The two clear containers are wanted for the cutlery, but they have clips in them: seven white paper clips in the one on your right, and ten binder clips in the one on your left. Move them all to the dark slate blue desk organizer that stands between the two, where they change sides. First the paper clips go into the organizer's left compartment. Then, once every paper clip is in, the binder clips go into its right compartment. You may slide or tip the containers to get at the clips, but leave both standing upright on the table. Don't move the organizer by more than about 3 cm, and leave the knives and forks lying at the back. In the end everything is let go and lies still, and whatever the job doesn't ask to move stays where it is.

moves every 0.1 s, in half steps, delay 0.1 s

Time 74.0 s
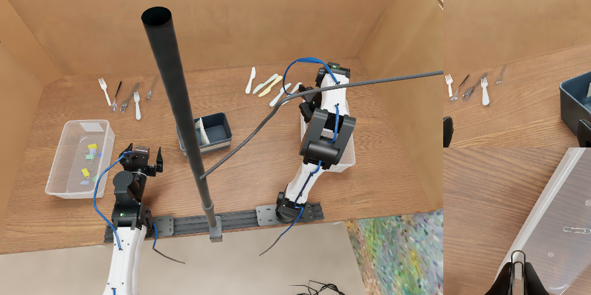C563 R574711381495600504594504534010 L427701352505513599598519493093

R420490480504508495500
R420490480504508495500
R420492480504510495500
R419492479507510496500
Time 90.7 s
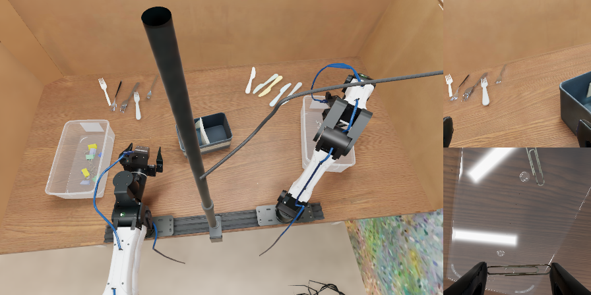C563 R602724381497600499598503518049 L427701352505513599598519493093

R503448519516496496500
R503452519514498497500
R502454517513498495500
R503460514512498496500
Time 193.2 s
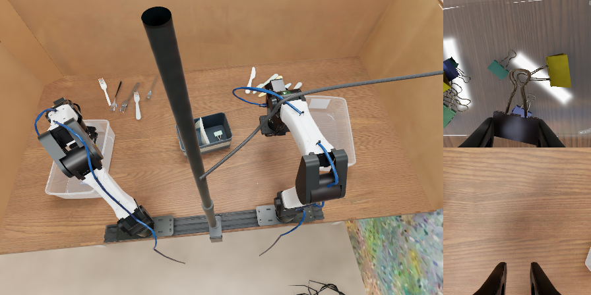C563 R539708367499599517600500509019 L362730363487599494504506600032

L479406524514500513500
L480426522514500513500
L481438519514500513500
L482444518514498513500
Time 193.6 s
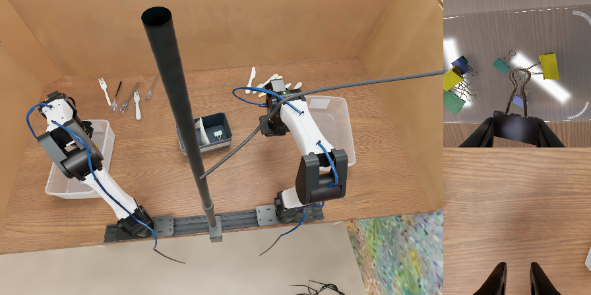C563 R539708367499599517600500509019 L361724364487599495504506600032

L482444518514498513500
L483444515514498513500
L484444517514498513500
L485450514511498512500
L489464510506498508500
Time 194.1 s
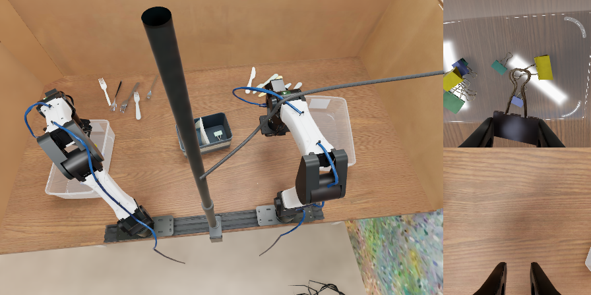C563 R539708367499599517600500509019 L360720365484599498504502600032

L495486503
hold
L499502498
L499504498
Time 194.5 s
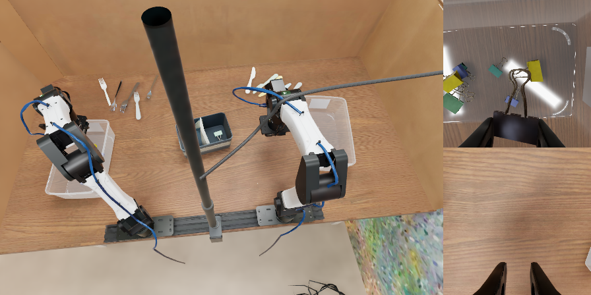C563 R539708367499599517600500509019 L359716366482598501504500600032

hold
hold
hold
L509476500
L520450499
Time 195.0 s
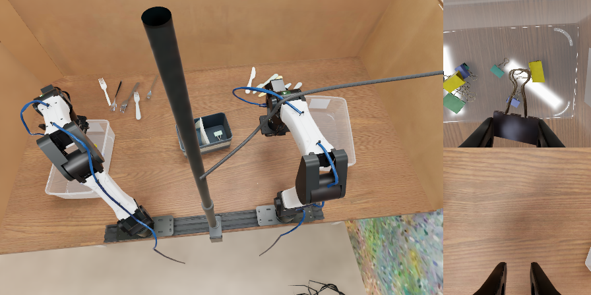C563 R539708367499599517600500509019 L359716366482598500503501600032

L541444501503508501500
L560450503504516503500
L581464501503524501500
L595488492497526499500
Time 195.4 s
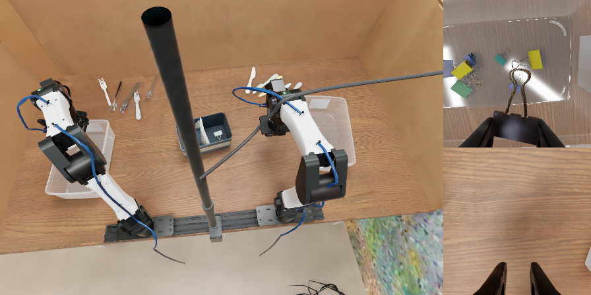C563 R539708367499599517600500509019 L364707366481598501507500600032

L596508482494526496500
L598516481491526496500
L595514483491526496500
L593510484494526496500
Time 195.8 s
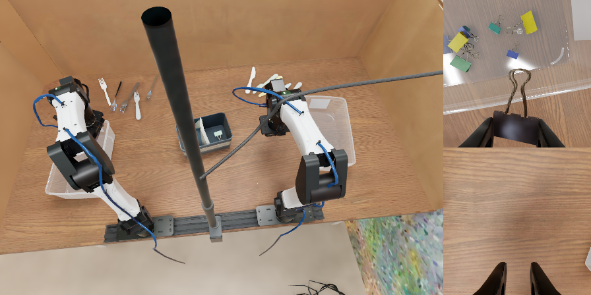C563 R539708367499599517600500509019 L380706365482598503520501598032

L592512482492526497500
L593512479492526497500
L593514479493524499500
L592514477493522499500
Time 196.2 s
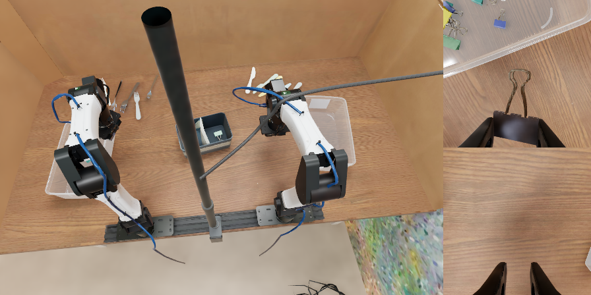C563 R539708367499599517600500509019 L394705364482598504535502594032

L592514477493522499500
L587514478492522497500
L587514478490522498500
L589514477491520500500
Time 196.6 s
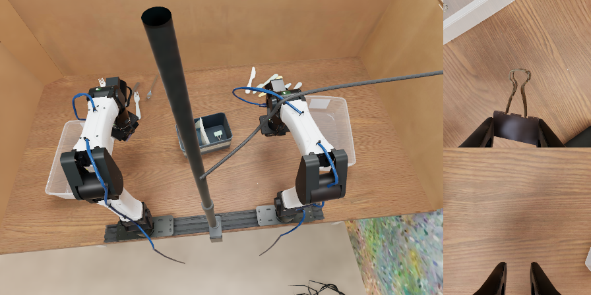C563 R539708367499599517600500509019 L409705363483598506547503588032

L589516477491520500500
L586516476493520499500
L584514475491520500500
L584514475492520502500
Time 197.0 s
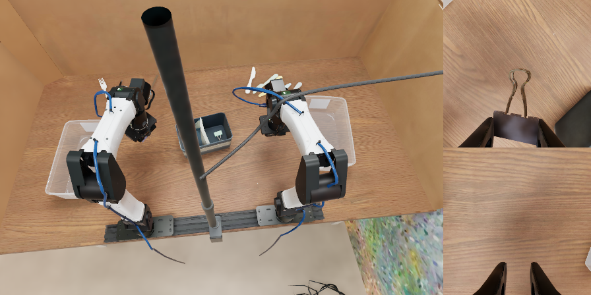C563 R539708367499599517600500509019 L424705361484599506559505581032

L585514477492520502500
L584514479492520502500
L583514482492520502500
L585514490492520502500
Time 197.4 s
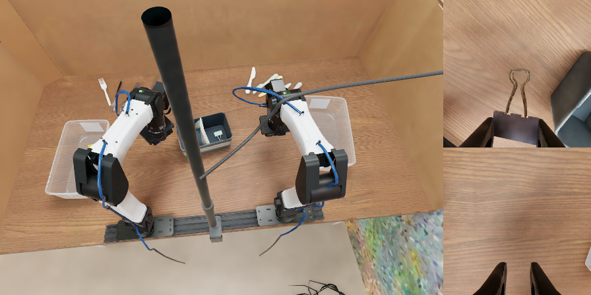C563 R539708367499599517600500509019 L439705358484599506569506572032

L586514496493520504500
L586516496493520504500
L587516498493520504500
L587516503493520504500
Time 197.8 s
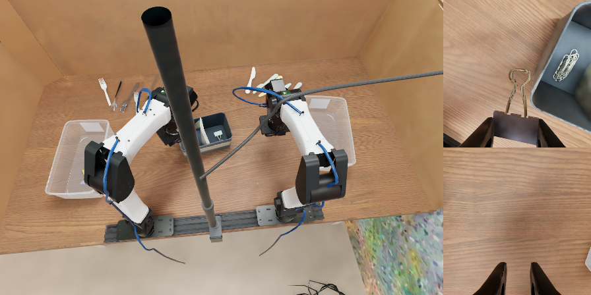C563 R539708367499599517600500509019 L453705357485599507578508562032

L586516505493520504500
L586518510493522504500
L584518515491522505500
L584520520491524505500
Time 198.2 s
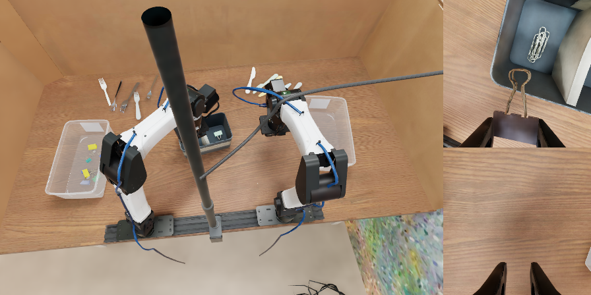C563 R539708367499599517600500509019 L466704359485599508584508553032

L577522532493524504500
L571524542494526505500
L554528558496528505500
L543534566497532504500
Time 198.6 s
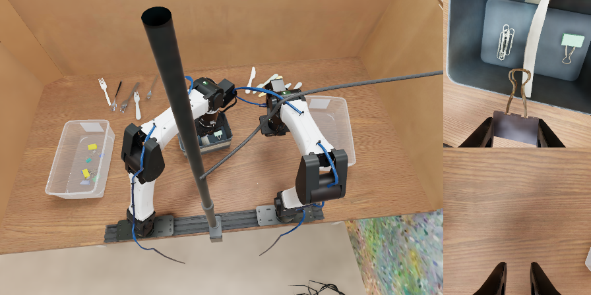C563 R539708367499599517600500509019 L480705366486599509589509544032

L530550563494528505500
L524562560490526507500
L511586544489518510500
L500602527488512511500
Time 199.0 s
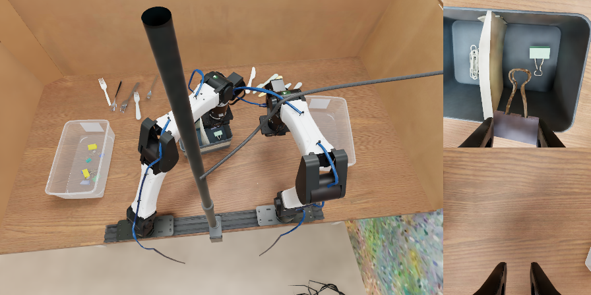C563 R539708367499599517600500509019 L486709376487599511594509533032

L497580511488508508500
L489582497487506509500
L488586495488506508500
L485590492488504508500
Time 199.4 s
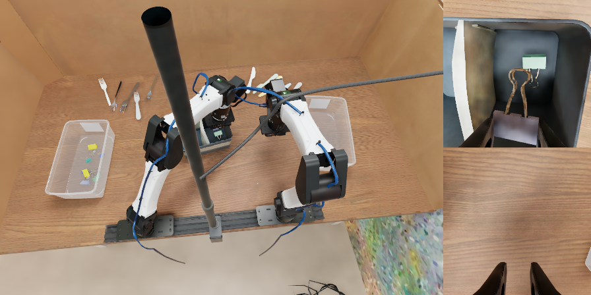C563 R539708367499599517600500509019 L488717379487598511595509531032

L484584490488504508500
L484576490488504508500
L484568490488504508500
L484562490488504508500
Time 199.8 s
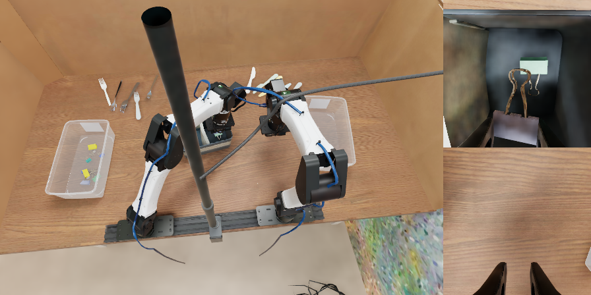C563 R539708367499599517600500509019 L488724379487598511595510530032

L484562490488504508500
L484564490488504508500
L483564489488504508500
L483564489488502508500
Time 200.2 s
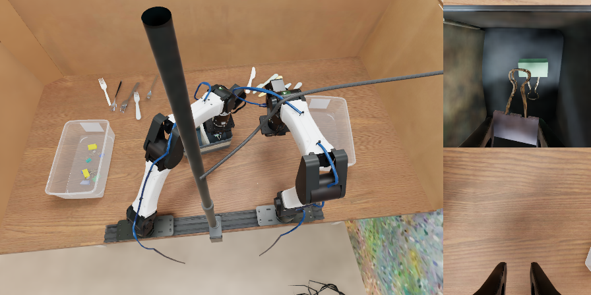C563 R539708367499599517600500509019 L488727379487598511595510530032

L483558489488502508500
L483552489488502508500
L483548489488502508500
L484546490490502507500
